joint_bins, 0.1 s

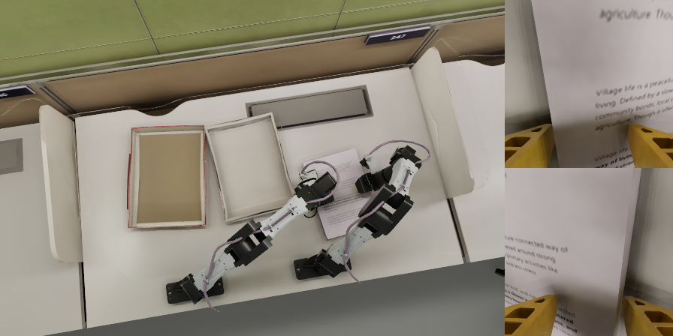R joints -47 126 90 -74 -12 -54, 251 -445 27, -7 40 -91, 8 -91 -40, 47. L joints -62 142 117 -45 8 -70, 240 -272 23, 4 -36 -93, 11 -93 36, 52. Camera 81 10 1431, 22 -4 -98, -18 -98 0

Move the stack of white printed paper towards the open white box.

129 127 129 126 128 129 126 129 127 128 127 129 129 138
